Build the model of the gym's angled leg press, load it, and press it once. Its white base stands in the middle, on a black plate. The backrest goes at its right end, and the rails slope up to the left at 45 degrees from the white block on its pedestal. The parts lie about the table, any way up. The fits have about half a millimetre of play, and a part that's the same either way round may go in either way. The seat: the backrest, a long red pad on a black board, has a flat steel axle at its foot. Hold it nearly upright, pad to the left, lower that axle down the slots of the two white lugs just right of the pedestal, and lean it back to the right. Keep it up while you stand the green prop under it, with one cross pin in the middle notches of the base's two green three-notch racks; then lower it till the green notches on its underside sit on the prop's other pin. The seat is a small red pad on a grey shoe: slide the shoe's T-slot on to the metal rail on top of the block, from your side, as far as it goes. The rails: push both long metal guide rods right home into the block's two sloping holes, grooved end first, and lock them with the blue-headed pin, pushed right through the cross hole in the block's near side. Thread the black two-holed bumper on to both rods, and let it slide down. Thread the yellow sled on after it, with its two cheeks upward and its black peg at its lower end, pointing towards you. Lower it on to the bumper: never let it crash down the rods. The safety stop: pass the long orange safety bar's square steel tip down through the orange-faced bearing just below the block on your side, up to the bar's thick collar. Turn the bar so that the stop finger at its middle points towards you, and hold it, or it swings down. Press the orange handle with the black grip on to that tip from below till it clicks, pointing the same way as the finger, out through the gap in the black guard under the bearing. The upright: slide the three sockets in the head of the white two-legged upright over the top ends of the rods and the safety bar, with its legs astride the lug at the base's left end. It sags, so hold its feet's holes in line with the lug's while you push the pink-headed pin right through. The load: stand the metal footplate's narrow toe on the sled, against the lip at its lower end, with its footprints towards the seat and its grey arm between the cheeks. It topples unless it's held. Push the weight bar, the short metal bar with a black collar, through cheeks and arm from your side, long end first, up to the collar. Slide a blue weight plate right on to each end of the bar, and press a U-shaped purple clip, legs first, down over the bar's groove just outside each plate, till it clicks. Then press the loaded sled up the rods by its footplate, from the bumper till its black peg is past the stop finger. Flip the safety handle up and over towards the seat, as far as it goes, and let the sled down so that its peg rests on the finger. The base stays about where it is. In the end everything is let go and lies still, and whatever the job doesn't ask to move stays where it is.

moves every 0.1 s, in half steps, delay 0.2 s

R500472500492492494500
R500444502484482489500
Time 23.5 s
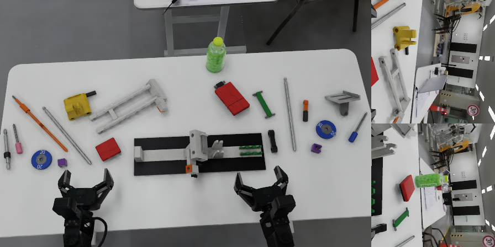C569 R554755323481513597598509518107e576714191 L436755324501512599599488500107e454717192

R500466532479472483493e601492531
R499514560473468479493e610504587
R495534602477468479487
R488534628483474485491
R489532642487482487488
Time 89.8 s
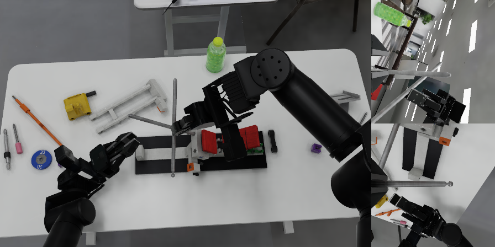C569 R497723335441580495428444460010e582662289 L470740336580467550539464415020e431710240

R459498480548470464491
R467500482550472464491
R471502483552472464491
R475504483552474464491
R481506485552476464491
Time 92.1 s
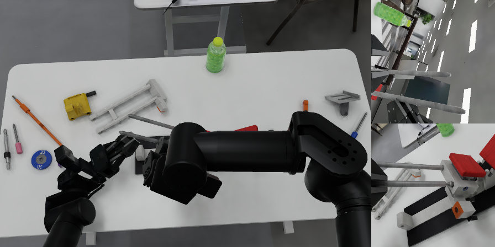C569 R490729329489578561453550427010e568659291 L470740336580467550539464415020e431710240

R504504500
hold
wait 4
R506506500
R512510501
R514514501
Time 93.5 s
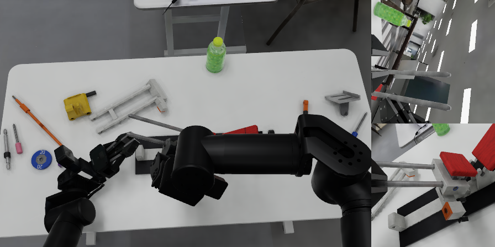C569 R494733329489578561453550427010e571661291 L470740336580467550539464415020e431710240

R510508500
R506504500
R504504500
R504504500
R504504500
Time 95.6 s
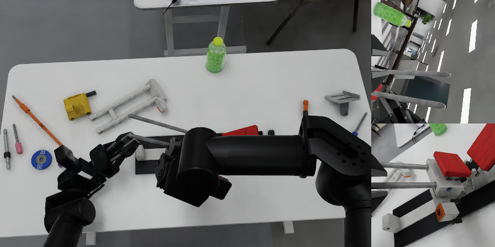C569 R496735329489578562453551428020e573662290 L470740336580467550539464415020e431710240

R496498500
R498498500
hold
hold
hold
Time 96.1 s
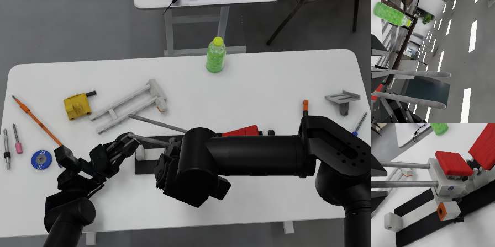C569 R496735329489578562453550427021e573662290 L470740336580467550539464415020e431710240

hold
R502488492
R505476482
R505458470
R508448460
R508450462498514504500
R510460468496528510500
R535484484495540516500
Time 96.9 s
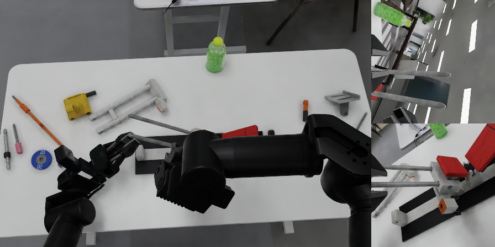C569 R497727323489578562453550428021e575660291 L470740336580467550539464415020e431710240

R562504495493546518500
R600526507491550518500
R619534514491550518500
R635540518491546514505
R633538518493540514505
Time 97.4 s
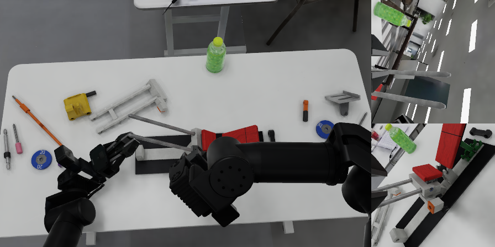C569 R511724321502580559421538451021e589665286 L470740336580467550539464415021e431710240

R631538520495538512506
R631540518495536512500
R631540518495534512505
R635540520494534510500
R633540522494532510505
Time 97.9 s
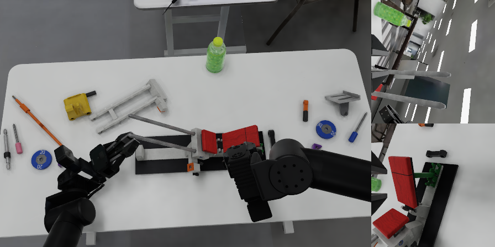C569 R541732326510584554406526477027e612668274 L470740336580467550539464415021e431710240

R635540522496532510500
R637540523496534508505
R637540523496534508500
R633540522496532510505
R635542520496532510500
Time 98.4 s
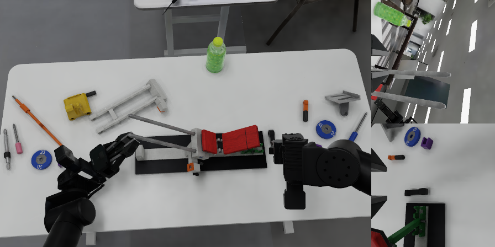C569 R573742332516587547401516503033e628665259 L470740336580467550539464415021e431710240

R637542521496534510500e515506471
R635542520494534510500e507510480
R631546516494536510500
R629546518494536510500
R613546517496534510500
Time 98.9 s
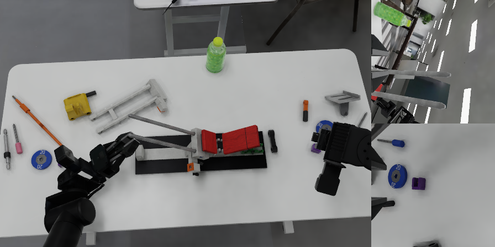C569 R608752338519591537406506533038e632664252 L470740336580467550539464415021e431710240

R597542517496534510500
R571546513496526508500
R555550515496518506500
R528532507498510502500
R512512501
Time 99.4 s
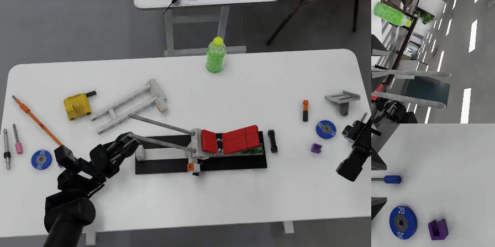C569 R632763343520594529418500557038e629668256 L470740336580467550539464415021e431710240

R502502498
R500504496
R500504496
R500502496
hold
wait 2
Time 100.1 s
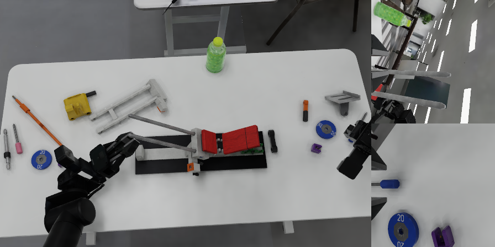C569 R634766344520594528420500559038e626670259 L470740336580467550539464415021e431710240

R506524506
R509544514
R507548512
R506536510
R506526508
R504522506
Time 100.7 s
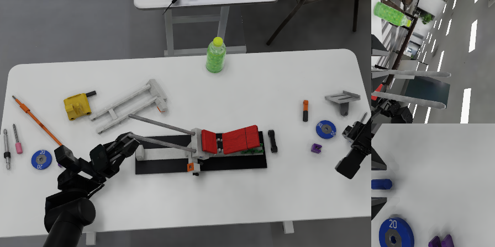C569 R636773346520594528420500560038e621673263 L470740336580467550539464415021e431710240

R502512504500498500463
R500504502498498500463
R500498502500500500474
R498500500500500500485
R498500500500500500485
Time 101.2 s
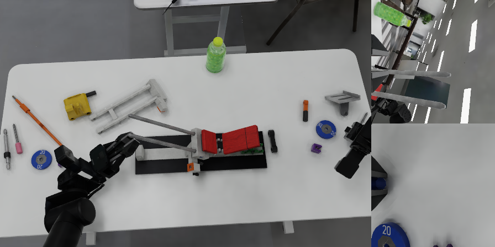C569 R637777347520594528419500559016e617675266 L470740336580467550539464415021e431710240

R500500500500500500485
R498490498
R496480498
R496454494
R494432492
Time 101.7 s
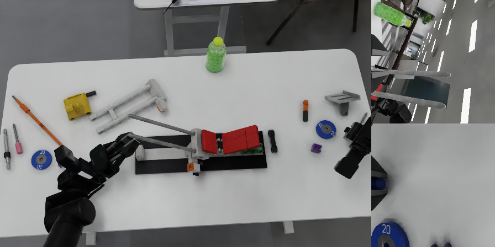C569 R637776346520594527419500559016e618674265 L470740336580467550539464415021e431710240

R498452496
R496482504
R496498502
hold
hold
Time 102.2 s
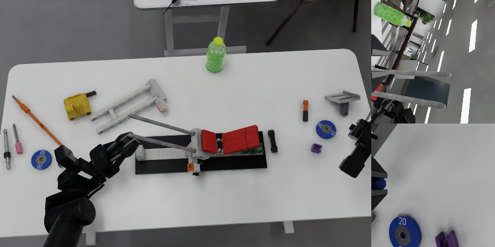C569 R636767345520594528419500559016e625669259 L470740336580467550539464415021e431710240

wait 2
R480472491504492510490
R461446480507484518490
R434448463509482520490
R406468449509482522490
R383486436507480522490
R381490432505482520490
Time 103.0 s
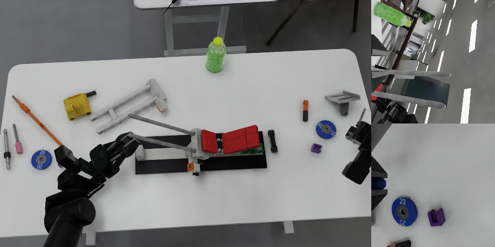C569 R626758340506594534415487551016e632665251 L470740336580467550539464415021e431710240

R373494432505484518490
R373494432505484518490
R371498428505484518490
R373500428505484516490
R371502428505484516490
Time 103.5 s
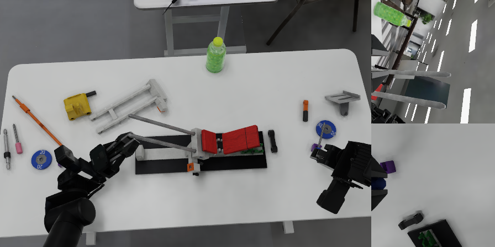C569 R595755325485590540413469537016e638661240 L470740336580467550539464415021e431710240

R371502428505484518490
R373502428503484518490
R369502430503484516490
R367502434505484518490e484552497
R365504431505484520490e480562497
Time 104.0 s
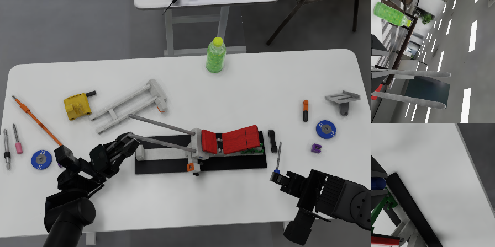C569 R567755311468585542414456525016e639662237 L470740336580467550539464415021e431710240

R367504434505486520490
R367502438505484520490
R378502448505482522490
R388502459505482522490
R420504496505484518490
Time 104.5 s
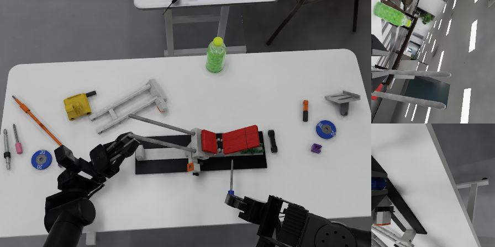C569 R532754295448575541421440509016e633677238 L470740336580467550539464415021e431710240

R443504525505486518490
R476502531506492508490
R493500514
hold
hold
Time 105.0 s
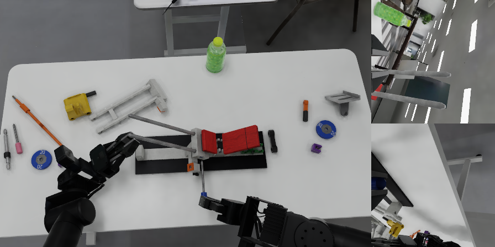C569 R517755296434565537429429498016e627685242 L470740336580467550539464415021e431710240

hold
R498500510
R499500518
R499498522
R499498522
R497498512
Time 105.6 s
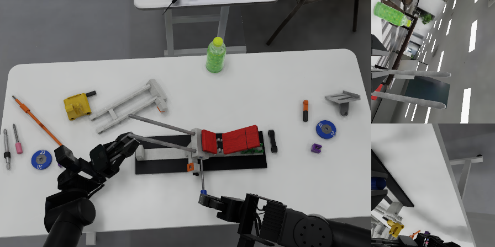C569 R517755297434565537429430497016e626685243 L470740336580467550539464415021e431710240

R499498512
R499498514
R499498514
R499498514
R499498516
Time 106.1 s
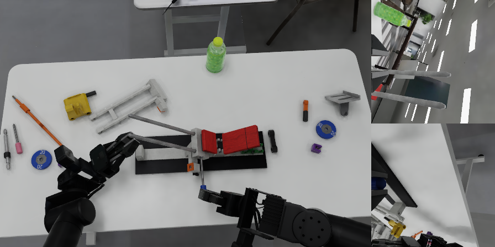C569 R516755301434565537429430497016e625685245 L470740336580467550539464415021e431710240

R499498514
R500500508
R500500504
hold
hold
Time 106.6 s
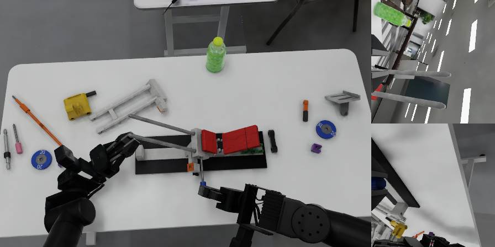C569 R516755303434565537429430497016e624685246 L470740336580467550539464415021e431710240

R500498510
R499498516
R499498516
R499500516
R499500516
R501498516
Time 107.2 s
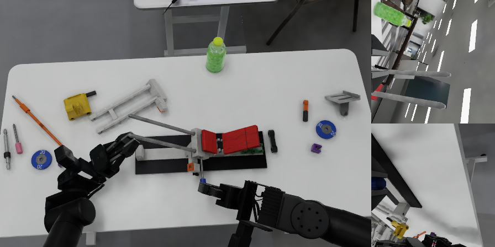C569 R516755305434565537429430497016e624685247 L470740336580467550539464415021e431710240

R500498510
R500500506
hold
hold
hold
